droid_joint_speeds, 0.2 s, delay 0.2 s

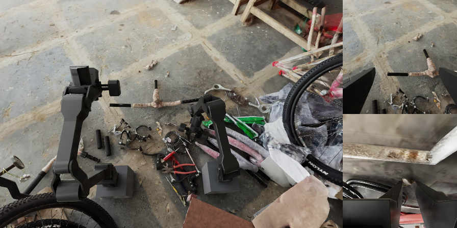R joints 14 149 73 -39 -18 34, 246 -151 16, -46 20 -87, -40 -92 0, 15. L joints 0 69 74 -44 -1 0, 350 269 486, 77 1 -63, 0 -100 -1, 86. Camera -132 -4 1119, 46 -3 -89, -5 -100 1

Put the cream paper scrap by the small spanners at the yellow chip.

[0.00, -0.18, 0.16, -0.31, 0.00, 0.06, 0.87, 0.00, 0.00, 0.00, 0.00, 0.00, 0.00, 0.00]
